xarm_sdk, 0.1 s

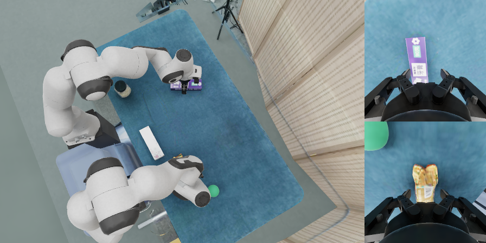R 407 -256 21, -2 34 -94, -100 -7 0, 85. L 613 220 67, 3 -2 -100, -49 -87 0, 85. Camera 366 -264 1318, 11 23 -97, 91 -42 0
right.set_servo_cartesian([407.4, -255.7, 20.6, -179.9, 19.8, -86.1])
right.set_gripper_position(849)
left.set_servo_cartesian([613.2, 220.4, 67.5, 179.8, -1.9, -29.4])
left.set_gripper_position(849)

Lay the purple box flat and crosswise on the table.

right.set_servo_cartesian([406.9, -255.8, 19.8, -179.9, 19.8, -86.1])
left.set_servo_cartesian([622.5, 227.4, 61.3, 179.7, -0.8, -27.3])
left.set_gripper_position(850)
